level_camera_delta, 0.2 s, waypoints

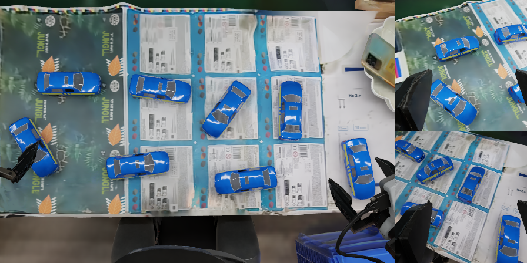R 275 647 17, -35 59 73, 91 4 41, 80. L -279 671 76, 32 60 73, 93 -6 -35, 80. Camera 865, 3 99 13, 100 -3 0

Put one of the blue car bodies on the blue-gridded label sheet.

R497503502498496499494 L503502499499502501494
